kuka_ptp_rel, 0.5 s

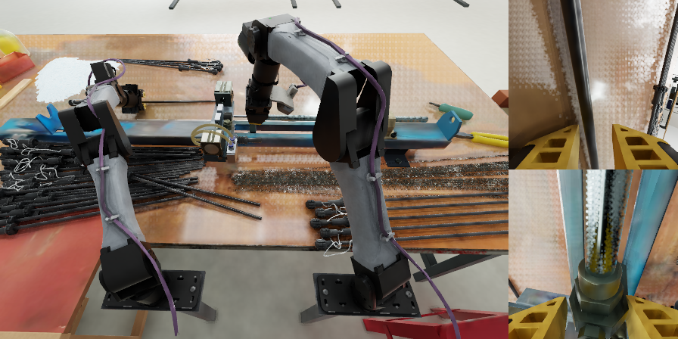R joints 28 133 132 -76 -5 115, 435 19 133, 17 19 -97, -98 -4 -18, 38. L joints 25 163 146 -25 21 -71, 655 466 22, 78 -4 -63, 63 -4 78, 21. Camera -82 1 551, 60 2 -80, 2 -100 -1

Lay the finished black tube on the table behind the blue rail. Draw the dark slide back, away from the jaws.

R: PTP_REL {A1 -11.51, A2 -11.56, A3 -18.87, A4 6.07, A5 -2.61, A6 -11.36}
R: GRIP(0.0)
L: PTP_REL {A1 0.24, A2 -11.53, A3 -3.62, A4 -9.16, A5 0.53, A6 -0.26}
L: GRIP(21.8)
